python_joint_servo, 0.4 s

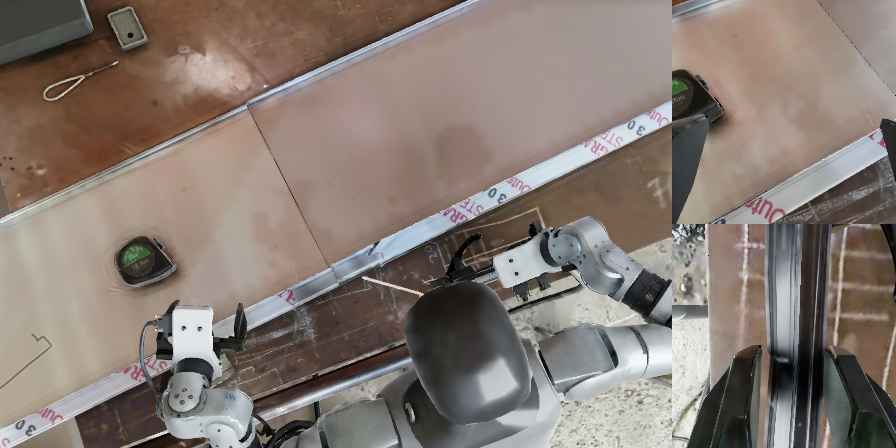R joints 3 -67 6 -37 -4 22 65, 158 -176 44, 7 38 -92, 99 4 10, 26. L joints -6 49 53 -43 1 84 -84, 221 279 179, 75 -31 -58, -38 -93 1, 82. Camera 32 162 1367, 20 -7 -98, -32 -95 0
right.servo_j([0.055, -1.164, 0.106, -0.652, -0.077, 0.384, 1.138])
right.gripper.move(0.026)
left.servo_j([-0.100, 0.849, 0.932, -0.748, 0.016, 1.468, -1.459])
left.gripper.move(0.082)

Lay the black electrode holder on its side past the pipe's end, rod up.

right.servo_j([0.030, -1.124, 0.204, -0.548, -0.155, 0.337, 1.081])
right.gripper.move(0.000)
